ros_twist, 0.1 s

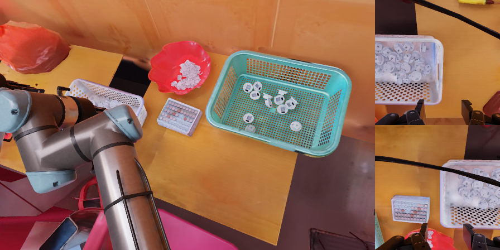R 543 285 232, 42 -4 -91, 8 100 0, 56. L 568 584 230, 41 -3 -91, 8 100 0, 58. Camera 331 -132 865, 32 27 -91, 28 -94 -18

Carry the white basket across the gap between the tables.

right_twist: {linear: {x: 0.000, y: 0.000, z: 0.000}, angular: {x: 0.00, y: 0.00, z: 0.00}}
right_gripper: {position: 0.056}
left_twist: {linear: {x: 0.001, y: -0.002, z: -0.003}, angular: {x: 0.00, y: 0.00, z: 0.00}}
left_gripper: {position: 0.057}
